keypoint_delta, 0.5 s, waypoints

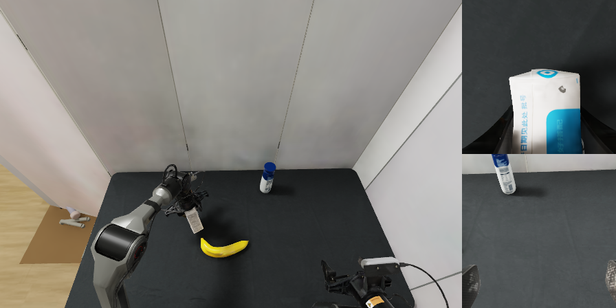R 318 703 194, -9 57 81, 100 2 9, 100. L -151 838 418, 4 100 3, 87 -4 49, 40. Camera 948, 1 76 64, 100 -1 0

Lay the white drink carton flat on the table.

R452458605430521370368513510 L535482460591450459663467511
